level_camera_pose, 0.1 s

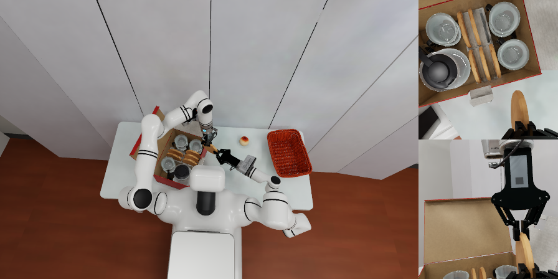R 41 1130 511, -82 9 56, 57 0 82, 7. L 5 1090 535, 8 100 -5, 57 0 82, 7. Camera 1355, 1 89 46, 100 -1 0
R510783378418509556557500582007 L501772384508600495557500582007

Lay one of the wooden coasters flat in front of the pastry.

R510783378418509557557500582000 L501767384507600495557501582022
